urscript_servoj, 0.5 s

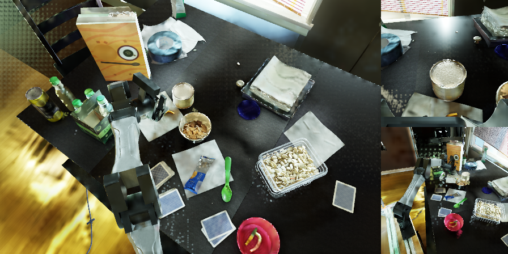R joints 34 154 133 -21 49 36, 589 269 75, 83 -35 -43, -40 -91 -4, 51. Camera 148 1 805, 46 17 -87, 31 -95 -1
servoj([0.6010, 2.6932, 2.3295, -0.3581, 0.8584, 0.6331])
rq_move(81)

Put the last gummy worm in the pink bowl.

servoj([0.6104, 2.7608, 2.3896, -0.3959, 0.8840, 0.6504])
rq_move(78)
